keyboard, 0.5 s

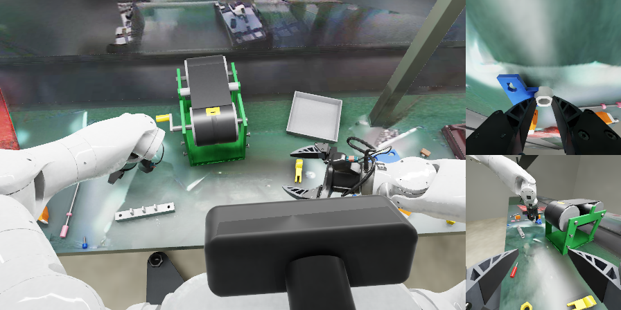R 147 699 357, -89 33 30, 32 1 95, 89. L -337 834 440, -48 87 14, -27 1 -96, 32. Camera 872, 0 87 50, 100 0 0

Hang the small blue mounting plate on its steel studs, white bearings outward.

L> r20 x32
